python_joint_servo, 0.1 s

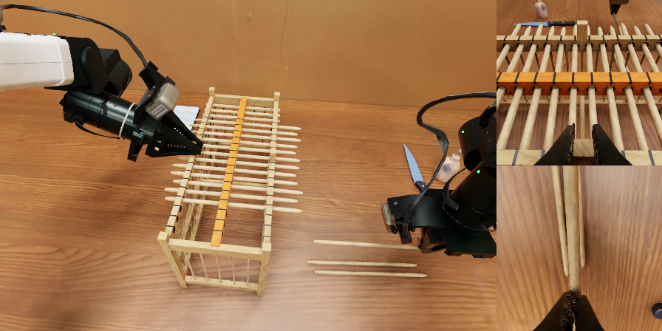R joints -15 89 59 -60 1 -106, 247 -320 93, 0 -1 -100, 100 1 0, 5. L joints -3 110 83 -62 66 89, 351 80 187, -4 -91 -42, -100 4 0, 12. Camera 23 -31 523, 66 3 -75, 7 -100 2
right.servo_j([-0.257, 1.546, 1.032, -1.055, 0.013, -1.850])
right.gripper.move(0.005)
left.servo_j([-0.048, 1.919, 1.452, -1.090, 1.143, 1.555])
left.gripper.move(0.012)

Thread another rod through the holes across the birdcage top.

right.servo_j([-0.213, 1.437, 1.198, -1.323, 0.006, -1.773])
right.gripper.move(0.000)
left.servo_j([-0.049, 1.943, 1.464, -1.105, 1.139, 1.566])
left.gripper.move(0.000)
